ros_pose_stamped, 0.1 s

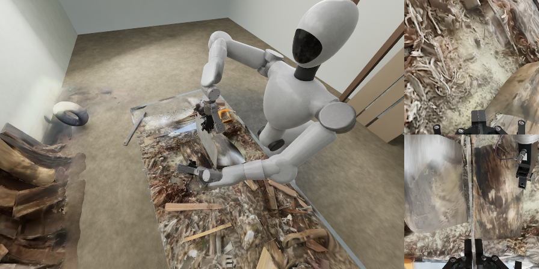R 414 -67 279, 0 9 -100, 100 6 1, 3. L 566 -31 26, 35 -70 -62, -46 -71 54, 0. Camera 648 455 954, -22 -59 -78, -94 34 1
right_pose: {position: {x: 0.4139, y: -0.0674, z: 0.2788}, orientation: {x: -0.684, y: -0.728, z: -0.032, w: 0.029}}
right_gripper: {position: 0.0035}
left_pose: {position: {x: 0.5659, y: -0.0307, z: 0.0263}, orientation: {x: 0.886, y: -0.159, z: 0.262, w: 0.349}}
left_gripper: {position: 0.0000}

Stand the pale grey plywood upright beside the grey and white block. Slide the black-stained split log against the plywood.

right_pose: {position: {x: 0.4109, y: -0.0666, z: 0.2617}, orientation: {x: -0.682, y: -0.730, z: -0.030, w: 0.031}}
right_gripper: {position: 0.0000}
left_pose: {position: {x: 0.5594, y: -0.0316, z: 0.0202}, orientation: {x: 0.888, y: -0.161, z: 0.253, w: 0.347}}
